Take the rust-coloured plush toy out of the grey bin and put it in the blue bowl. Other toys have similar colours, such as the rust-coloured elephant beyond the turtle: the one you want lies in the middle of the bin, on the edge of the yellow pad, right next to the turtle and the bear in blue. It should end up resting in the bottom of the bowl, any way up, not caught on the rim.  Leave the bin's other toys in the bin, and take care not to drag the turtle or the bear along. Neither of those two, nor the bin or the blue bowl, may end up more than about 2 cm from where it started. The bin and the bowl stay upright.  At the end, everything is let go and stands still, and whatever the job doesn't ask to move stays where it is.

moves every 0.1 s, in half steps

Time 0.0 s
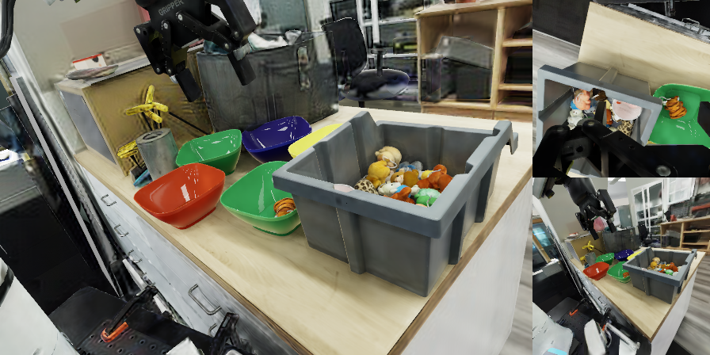C528 R483524353519598499416517552087e388452267

R522504513501506502460
R545510527501510504460
R585520551502520506460
R622528571503528510469
R646540586502534513479
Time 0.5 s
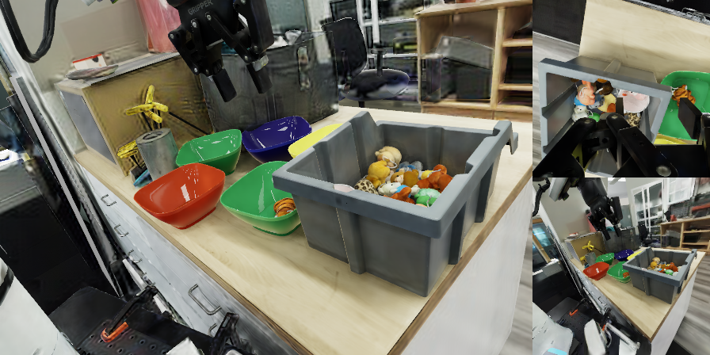C528 R492526358518598500420514558052e396447275

R658550592501536514487
R660564595499538516500
R659572594499538516500
R652584591501538514500
R648592589500536513500
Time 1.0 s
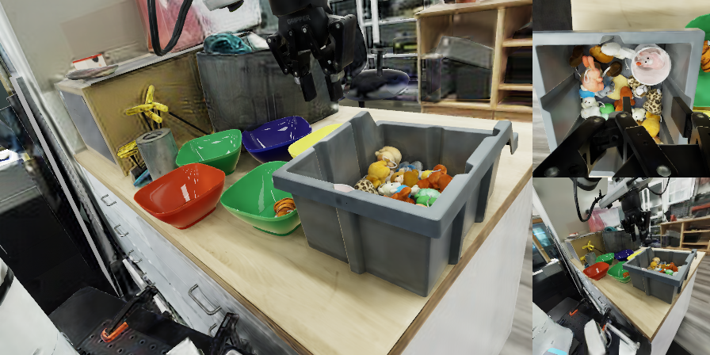C528 R517538373508600499434506574044e420438303

R637608580501536512500
R625620574501536512500
R606638563500534510500
R593648551502532509500
R570640538501524504500
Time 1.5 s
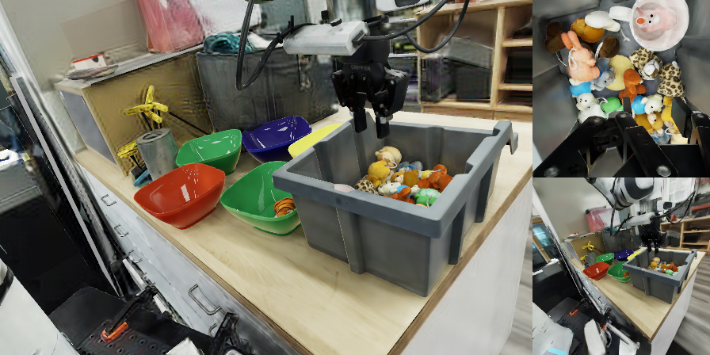C528 R534562384500600500449501586044e441445327

R552626526500514503500
R534592519500508500500
R522564516
R515532516
R512510513
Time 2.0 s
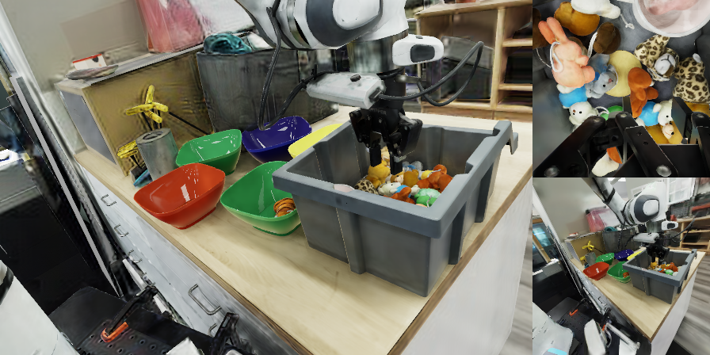C528 R538578385500600498453502588044e449452336

R511500512
R510496510
R507498510
R504498509
R503500508
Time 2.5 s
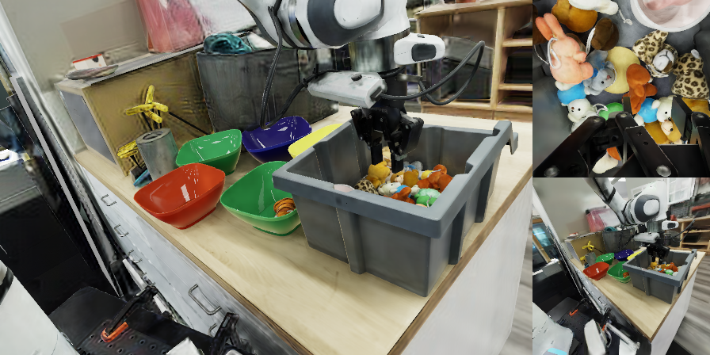C528 R539578386500600499453501588044e450452336

R504500505
hold
hold
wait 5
R498528494500496500500
R494554489500492500500
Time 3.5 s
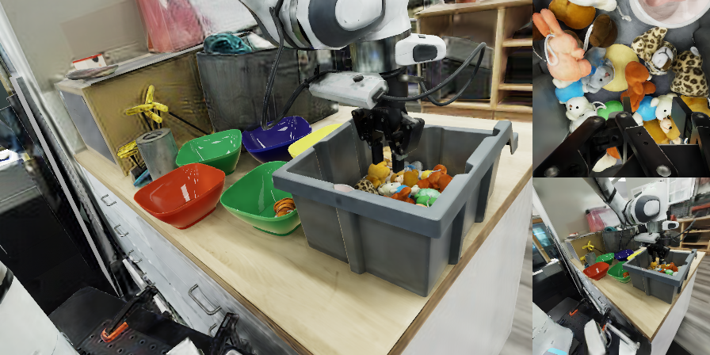C528 R540579387500600500452500588043e451453337

R494578489500492500500
R492586489500492500500
R493578490500494500500
R492562493500494500500
R492546493
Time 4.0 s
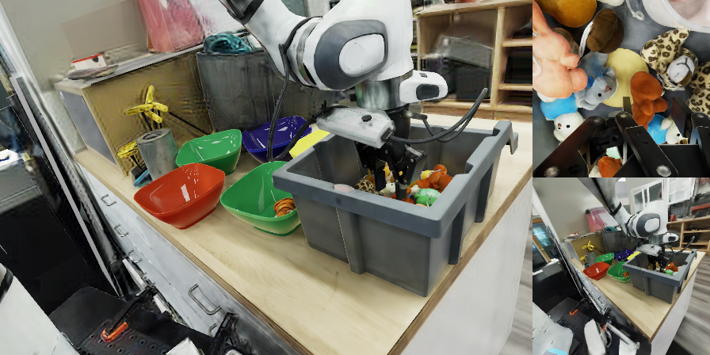C528 R540593386500600500449500586043e456458341

R492534496
R493526498
R493522498
R495520496
R495514496
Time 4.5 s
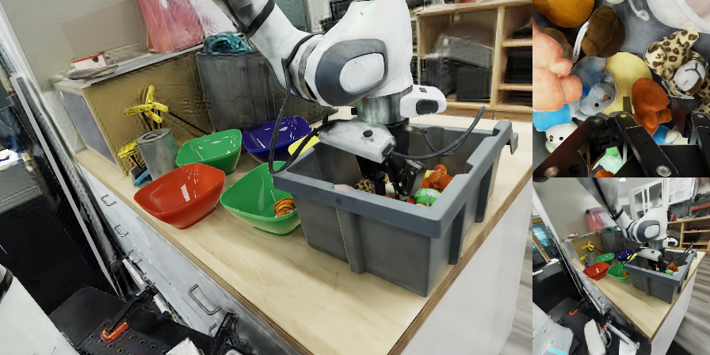C528 R540598386500600500448500585043e458460342

R495514496
R495514496
R495514496
R495510496
R496506498
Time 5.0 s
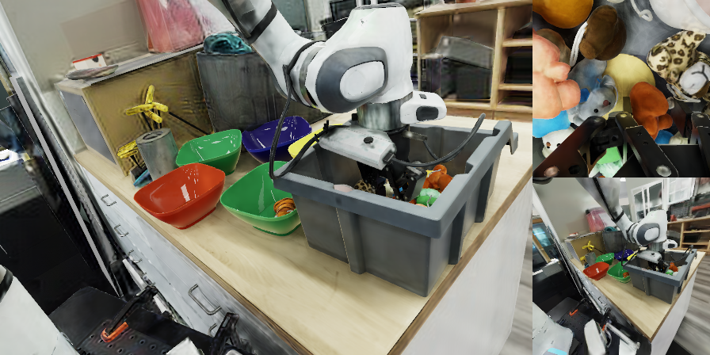C528 R539601385500600500448500585043e458461343

R496502498
R496500498
R496500498
R496500498
R496500498
R496500498
R496500498
R496500498
R496500498
R496500498
R496498498
R496498498
hold
hold
R497496500
R498496501
R498496501
R498496501
R500496500
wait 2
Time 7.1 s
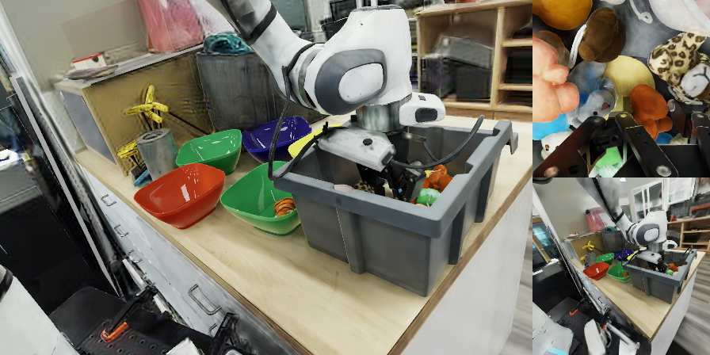C528 R539601385500600500448500585043e458461343

hold
hold
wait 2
R499500498498500501460
R499500498498500501460
R499498498498500501460
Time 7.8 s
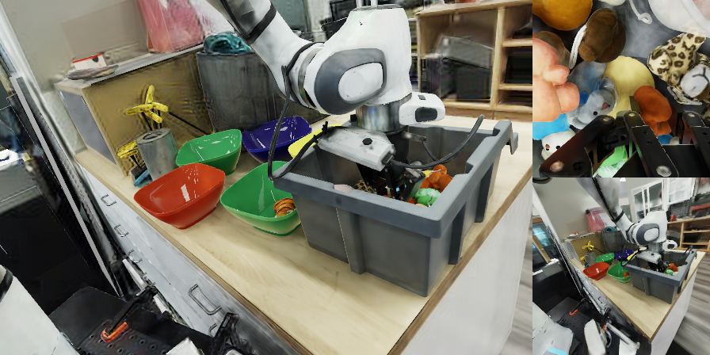C528 R539601385500600500448500585027e458461343

R499498498498500501468
R499498498498500501477
R499498498498500501478
R496482498498500501478
R493464498
R496428498
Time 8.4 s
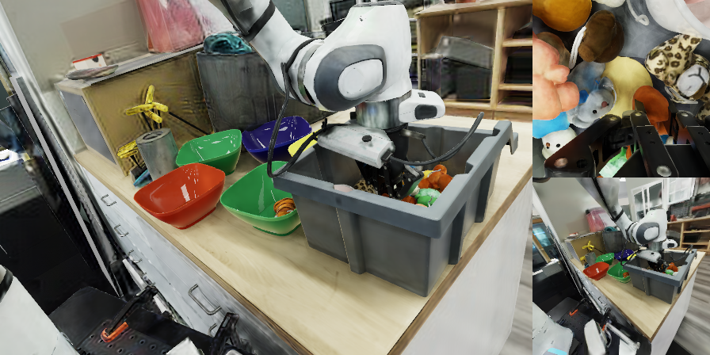C528 R539599386500600500448499585022e457460342

R498400497
R499366496499496498490
R500346497498494497490
R494336505496488498490
R488332514496484498490
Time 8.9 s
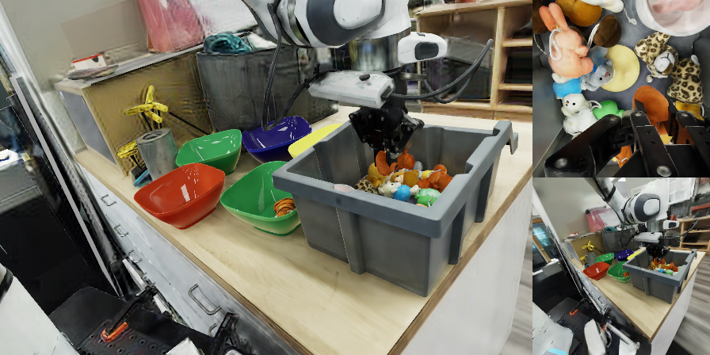C528 R538574386499600501443498582022e449451334

R477342537496480498490
R471352554496478498490
R456380582496476498490
R449404605496474498490
R440438624495474496490
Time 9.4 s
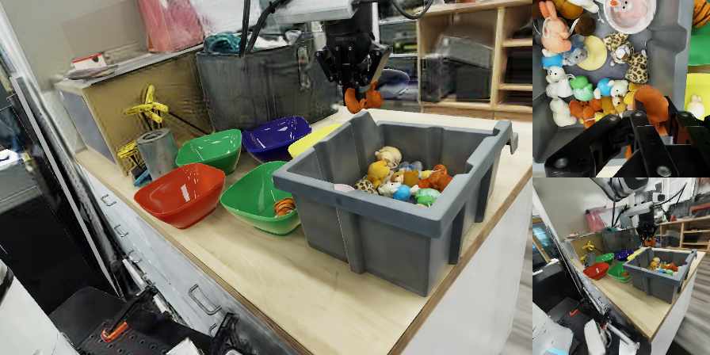C528 R529548399498600502432497573021e439445328

R437462634495474496490
R436484639495476496490
R440498641495478496490
R444514646494480495490
R448524648494480495490
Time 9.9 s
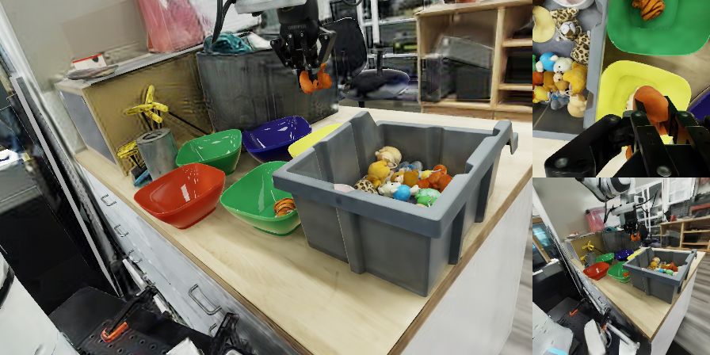C528 R512544424498600503419497559021e437446334

R448534651494480495490
R449540653495480496490
R449548653495480496490
R449554653495480496490
R450566651494482495490
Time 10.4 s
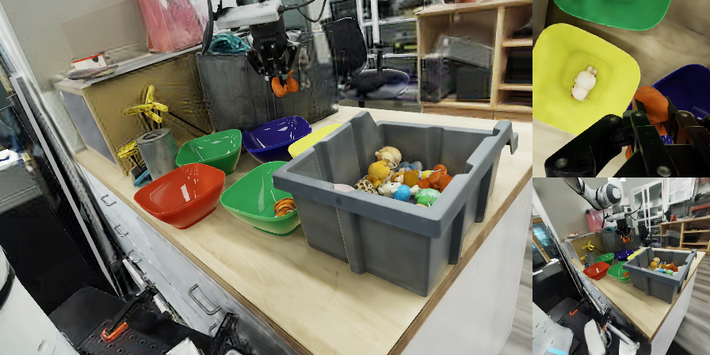C528 R497549449498600502411497545021e439453347

R450574651494484495490
R460582634496492495490
R470586617496498495490
R487578587496502495490
R502566566498504494490
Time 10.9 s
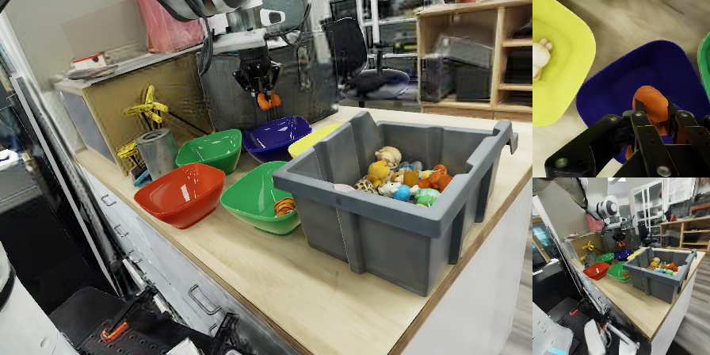C528 R486562467498600500408498538021e440464360

R510546547498504494490
R515528534499506496490
R515516526501506494490
R514512522501506494490
R512512519499504496490
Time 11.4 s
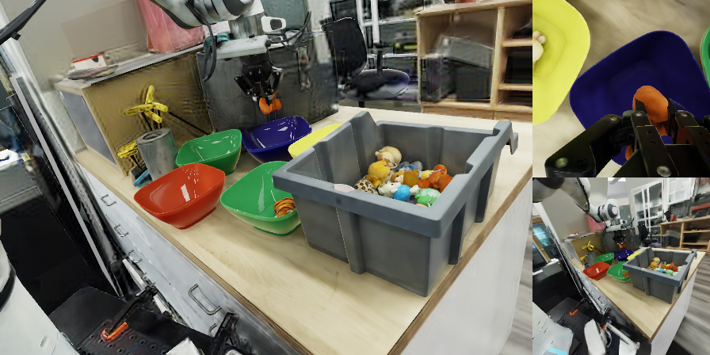C528 R487564470498600500408498538021e441468363

R510514517499504496490
R509516516
R504514512
R502508509
R501502504
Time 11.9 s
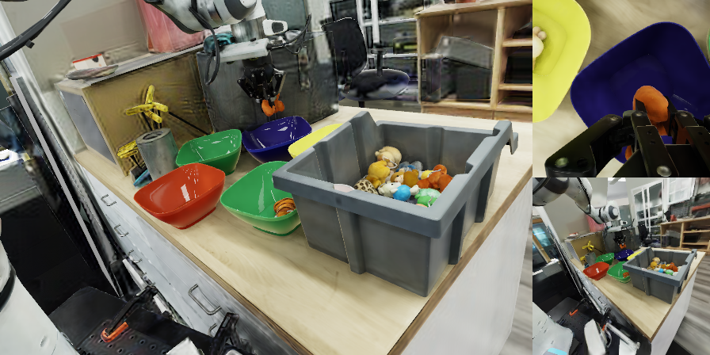C528 R488567472500600500408500540020e441470365

hold
R499494498
R499496496
R498498494
R498498494
R498498494
R498498494
R498498494
R498498494
R499498496
R499498496
R499498496
R499498496
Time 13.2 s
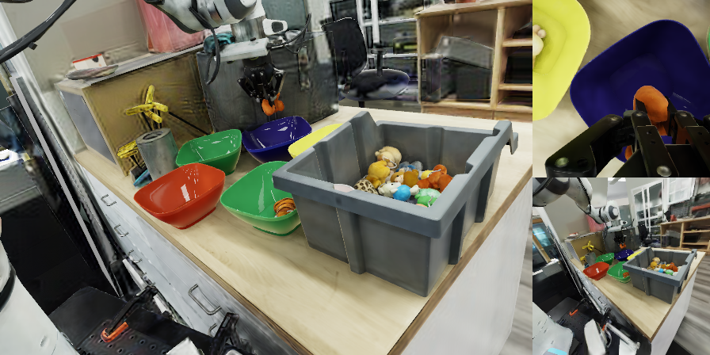C528 R488566473500600500408500540020e441471366

R499498496
R499498496
R499500496
hold
hold
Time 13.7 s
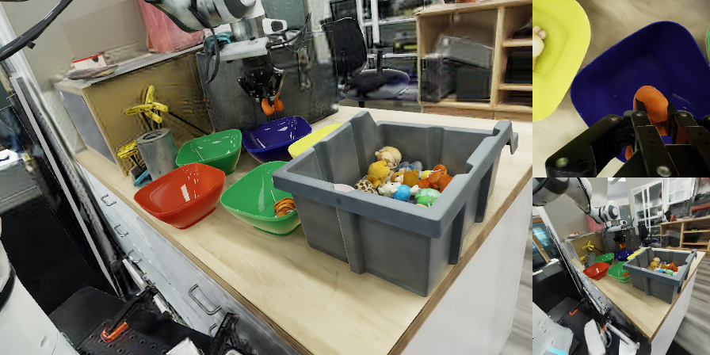C528 R488566472500600499408500540020e441470366

hold
hold
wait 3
R499528516
R494554529503500498490
R495554531
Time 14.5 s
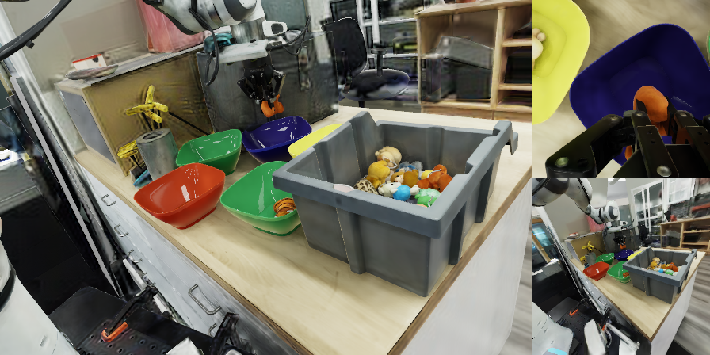C528 R488567472500600499408500540020e441470366

R495576536
R495590536
R497600540506502498490
R499608536508502497490
R499606533508502497490
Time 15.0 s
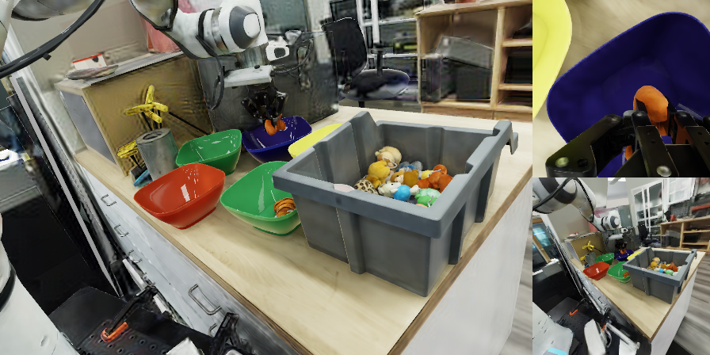C528 R487583475500600500408500539020e442477370

R499594528506502498490
R499578526506502498490
R501552524505502496490
R499542523
R501538522
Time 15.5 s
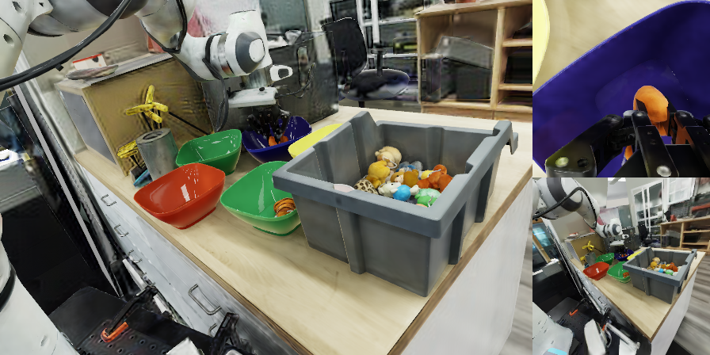C528 R486595475501600501408500539019e443482373

R501538522
R501538522
R501536522
R501532522
R501530522
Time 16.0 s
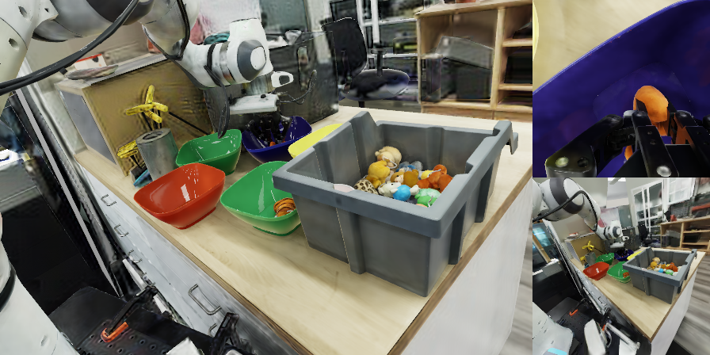C528 R486599475501600501408500539019e444484374

R504530522
R504530522
R504526522
R504520522
R504516522
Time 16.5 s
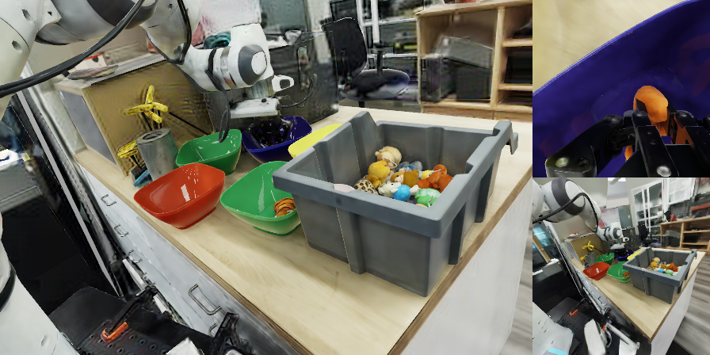C528 R486601475501600501408500539019e444485374

R504514522
R504514522
R504514522
R503512520
R502510519
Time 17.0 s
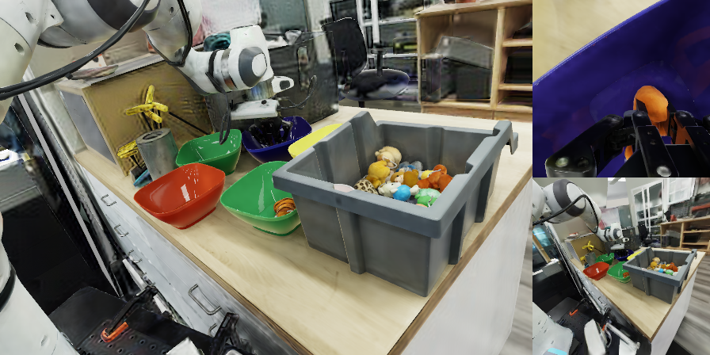C528 R486602477502600502408501539019e444486375

R502506513
R503502508
hold
hold
R499498496
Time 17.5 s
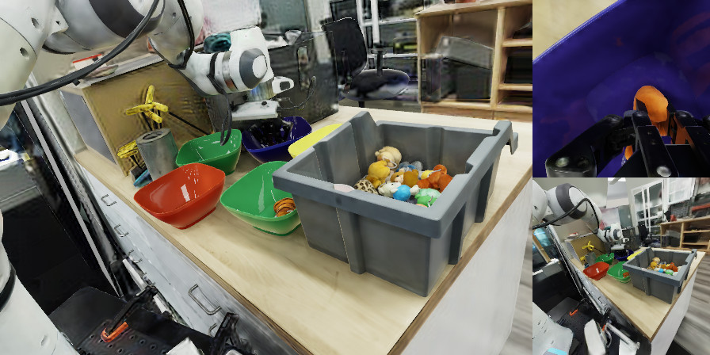C528 R487603479502600503408501540019e444488376

R501498494
R500498493
R500498493
R500498493
R500498493
R500498493
R500498493
R500498493
R498498494
R498498494
R498498494
R496498495
R498498497498500501534
R498496497498500501534
R498496497498500501534
R499496498500500500525
